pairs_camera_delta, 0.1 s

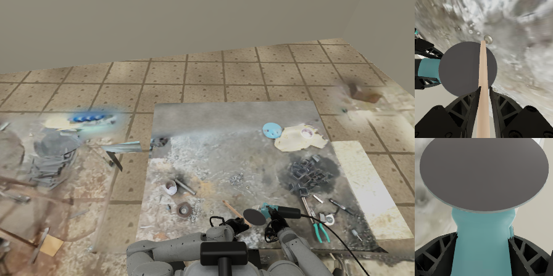R 328 386 1144, -17 -34 93, -35 -86 -38, 46. L 176 413 1093, 54 -6 84, -82 17 54, 16. Camera 1216, 1 -62 -78

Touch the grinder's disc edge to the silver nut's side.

R: position x=+10 y=-44 z=-13 rotation rx=+1.0 ry=-1.5 rz=+4.0 grip=-44 | L: position x=+0 y=-5 z=-5 rotation rx=-0.7 ry=-0.7 rz=+0.5 grip=-16
